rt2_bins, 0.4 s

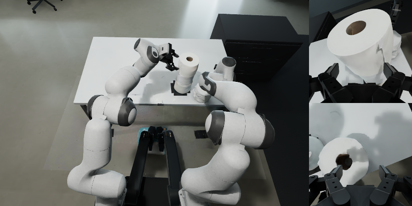R 641 -393 163, 25 -9 -96, -34 -94 0, 70. L 754 -136 266, 19 -79 -58, -95 0 -31, 85. Camera -109 13 1096, 54 0 -84, 3 -100 2

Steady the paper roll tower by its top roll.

0 135 126 102 128 128 128 45 128 125 128 128 128 128 0
